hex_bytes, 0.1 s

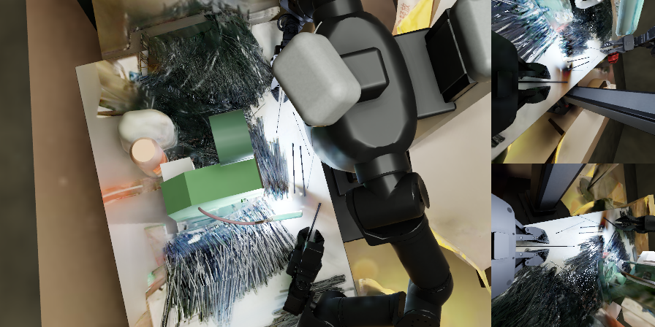R 106 1726 492, -9 77 -63, -99 0 13, 13. L 188 1708 97, 25 67 70, 94 0 -34, 17. Camera 1739, 0 99 17, 100 0 0

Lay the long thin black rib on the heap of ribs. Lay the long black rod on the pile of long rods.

7F580080B800800800DC77EF80480D800800800D45
